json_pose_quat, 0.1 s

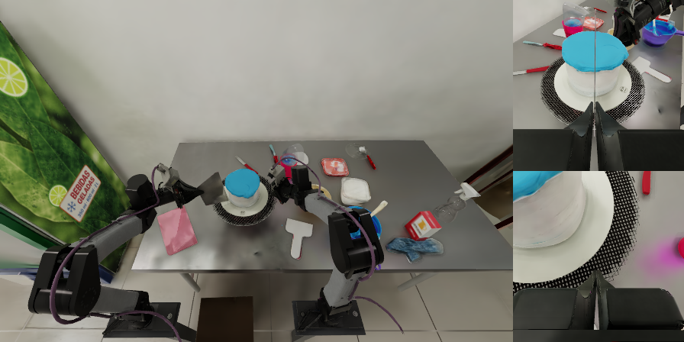R 431 -146 117, 57 63 -53, 76 -65 5, 0. L 359 140 236, 42 -90 -4, -91 -42 2, 2. Camera -115 -69 869, 67 0 -74, -1 -100 0
{"right": {"position": [0.431, -0.146, 0.117], "rotation": [0.182, -0.789, -0.380, -0.448], "gripper": 0.000}, "left": {"position": [0.359, 0.140, 0.236], "rotation": [0.378, 0.613, -0.381, 0.580], "gripper": 0.002}}

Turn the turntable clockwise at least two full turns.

{"right": {"position": [0.381, -0.131, 0.107], "rotation": [0.173, -0.819, -0.322, -0.442]}, "left": {"rotation": [0.377, 0.612, -0.381, 0.581], "gripper": 0.000}}
